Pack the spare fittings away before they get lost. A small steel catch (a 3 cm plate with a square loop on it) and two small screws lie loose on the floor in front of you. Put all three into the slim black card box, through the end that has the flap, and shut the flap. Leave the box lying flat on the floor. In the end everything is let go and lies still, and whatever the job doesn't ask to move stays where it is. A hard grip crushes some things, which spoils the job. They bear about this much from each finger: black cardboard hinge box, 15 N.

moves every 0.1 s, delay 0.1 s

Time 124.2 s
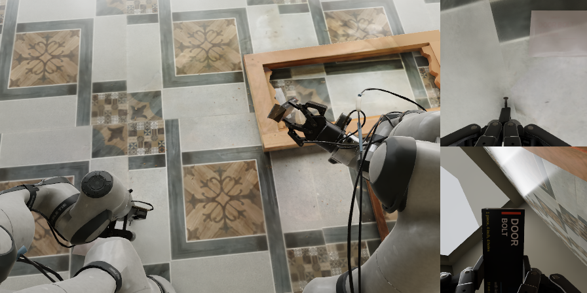C567 R550745384418498558460574446049e589639294 L435794314501600500401501513002e411634253

L511456509500491501498e523494440
R500500500502500498500 L527451514500477502498e513501440
R500500500504500496500 L544449520500464501498e501508447
R500500500507500494500 L562447531502450500498e494509467
R500500500510500493500 L573449536502443500498
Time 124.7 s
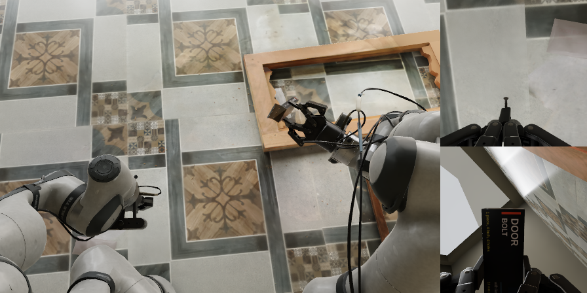C567 R550745385418498558461575447049e589639294 L442781318500600498400500491002e418631243

R500501499511500492500 L576453536502439501498
R501502499511500492500 L575456536500438502498
R501503499511500492500 L573458538500438503498
R501502499512500492500 L572459540499438503498
R501502499512500492500 L570461541499437504498
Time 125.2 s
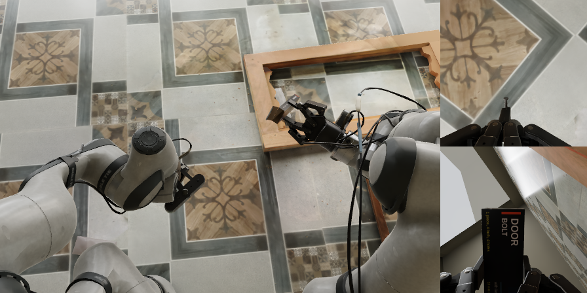C567 R550745385418499558468584457049e588639294 L475761330504600500440502420002e421629245

R501502499512500492500 L569463542498437504498
R501502499511500492500 L569464543498437505498
R500502499511500492500 L570464544498437505498
R500502499508500494500 L570465545498437505498
R500502499505500496500 L572465546498437505498
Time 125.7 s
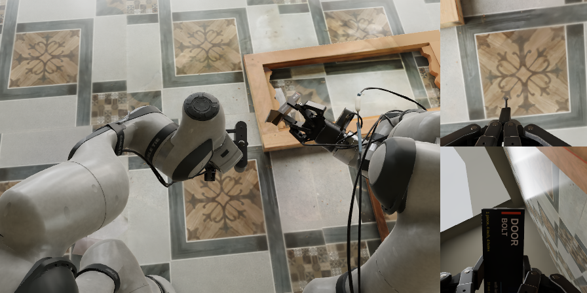C567 R550745385418499558475591466049e588639294 L500747339505600500506500400002e435624255

R501502499503500497500 L571467546498438505498
R501502499503500498500 L571469547498440505498
R501501499503500498500 L565482551498451505498
R501501499 L558493554499462505498
L543505549499476505498
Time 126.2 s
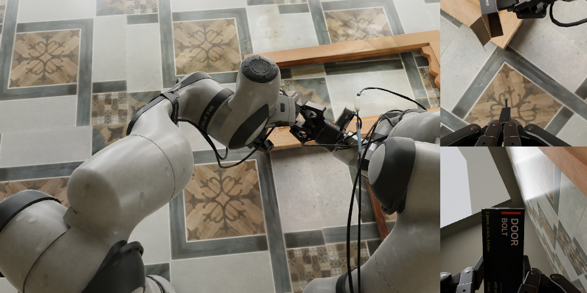C567 R550745385418499558477592469049e588639294 L526735351505600500569497427002e455622263

L530511543500485505498
L517510530500491505498
L509505520500494504498
L505500513500495503498
L503497510500496502498
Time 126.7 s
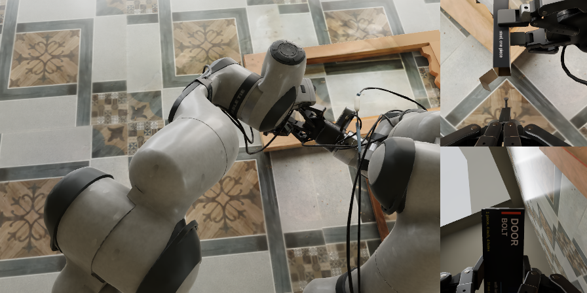C567 R550745385418499558478593470049e588639294 L535738361502600499578498437002e470625271

L502496509501496502498
L502497508501496502498
L501499508501497502498
L500500506
L499501504
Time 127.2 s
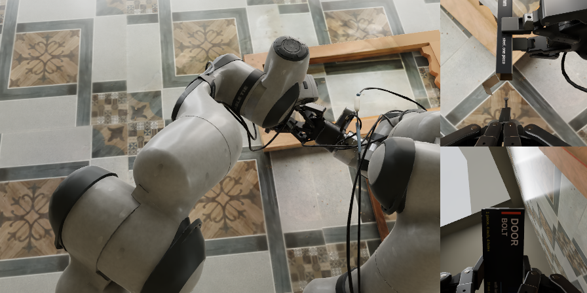C567 R550745385418499558478593470049e588639294 L536737362501600499580499440002e471625272

L499501502
hold
hold
L498499500
L498499500
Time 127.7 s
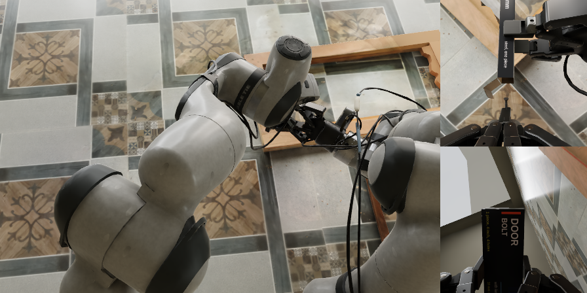C567 R550745385418500558478593470049e588639294 L537737363500600500580500440002e473626272

L498499499
hold
hold
hold
hold
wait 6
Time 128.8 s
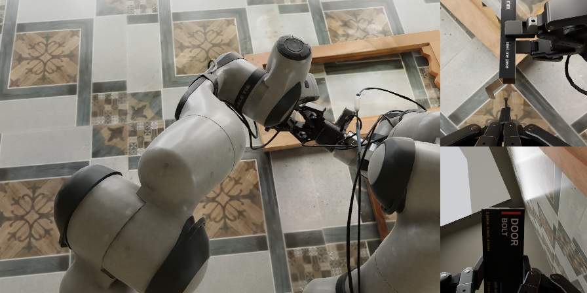C567 R550745385418499558478593470049e588639294 L536737363499600500580501440002e473626272

hold
hold
hold
hold
hold
hold
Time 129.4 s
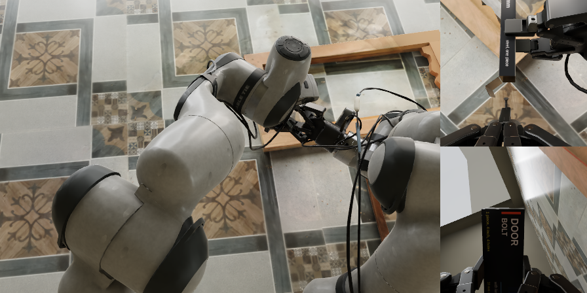C567 R550745384418499558478593470049e588639294 L536737363500600500580500440002e472626272

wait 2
L503502503
L505504505
L507507508
L509510511
L510511513
L512512515
L514512517
L515511518
L515511517
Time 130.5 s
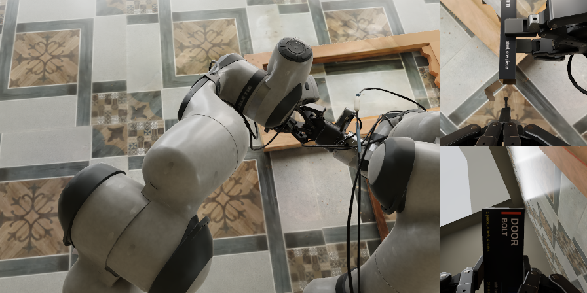C567 R550745384418499558478593470049e588639294 L536739364498600500580502440002e474626273

L515511517
L514509515500500497498
L513507514500500497498
L511506512500501497498
L510505512500501497498
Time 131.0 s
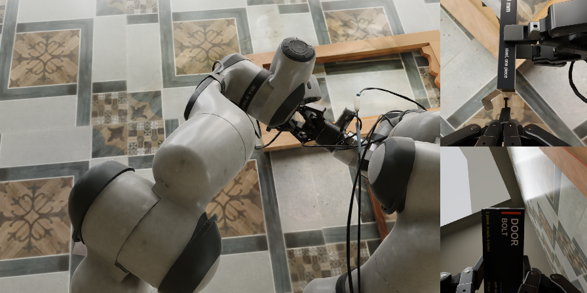C567 R550745385418499558478593470049e588639294 L538741365498600500581502441002e477627274

L510505511500501497498
L510505511500501497498
L508505510
L505504508
L503503505
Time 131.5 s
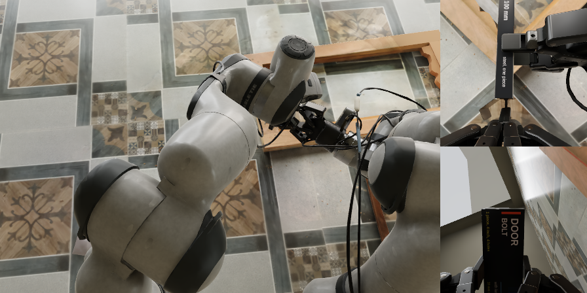C567 R550745385418499558478593470049e588639294 L540742367500600500580500441002e478628275

L501500502
hold
L499498498
L499498498
L499499497
L499499497
L499499497
L499499497
L499499497
L499499497
L499499497
L499499497
L498499497
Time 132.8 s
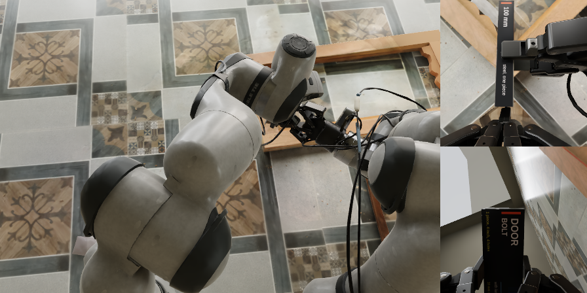C567 R550745385418499558478593470049e588639294 L541742369500600500580500440002e480629276

L498500498
L498500498
hold
hold
hold
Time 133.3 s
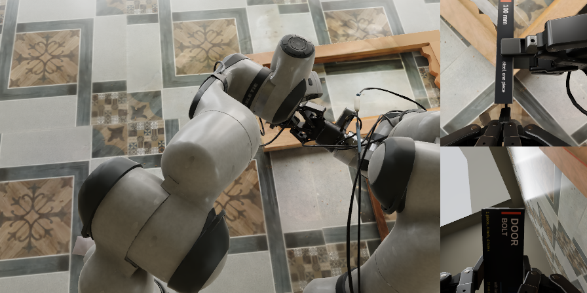C567 R550745385418499558478593470049e588639294 L540742368501600500580499440002e479628276

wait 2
L500501501
L500501502
L500501503
L500502503
L500502503
L500502503
L500502503
L501502503
L501502503
L501502503
L501502503
L501502503
L501501503
L501501503
L502500503
L502499503
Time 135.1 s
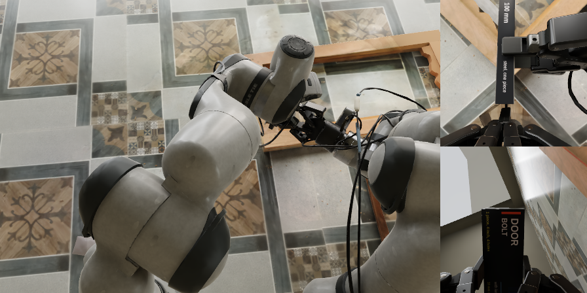C567 R550745385418499558478593470049e588639294 L540743368500600500580500440002e479629276

L502499503
L501499502
hold
hold
hold
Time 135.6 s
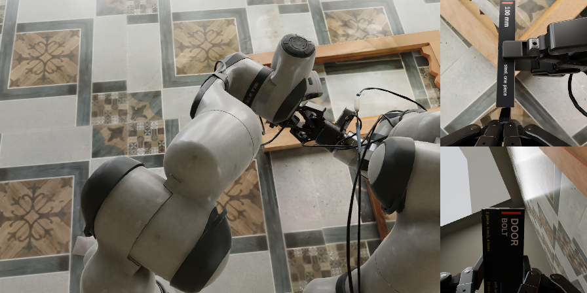C567 R550745385418499558478593470049e588639294 L540742369500600500580500440002e480629276

hold
L500500499499500500514
L500500499499500500505
hold
L500500499500500500495
hold
